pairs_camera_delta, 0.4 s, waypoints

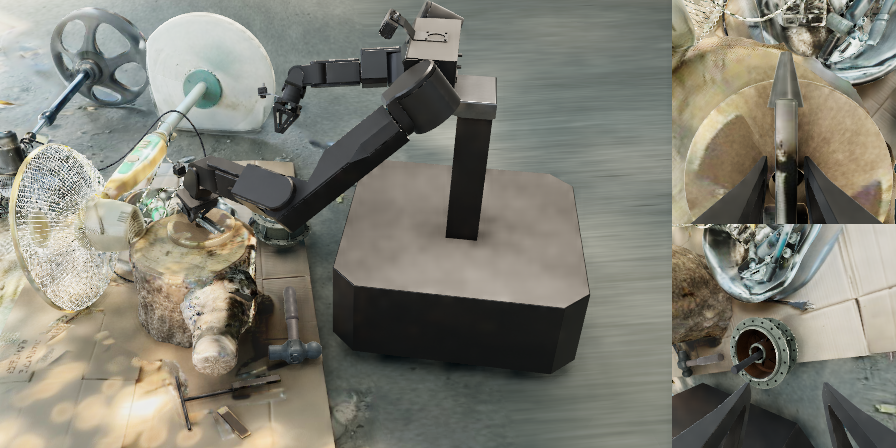R -171 -289 2339, -34 93 12, 14 -8 99, 54. L -366 -21 1996, -25 65 71, 71 -37 59, 28. Base. Camera 1386, 0 -83 -56

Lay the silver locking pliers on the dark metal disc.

R: position x=+0 y=+0 z=+0 grip=+1 | L: position x=-2 y=-4 z=+1 rotation rx=-0.2 ry=-0.3 rz=+0.5 grip=+15 | base forward=+0 left=+0 turn_left=+0.0
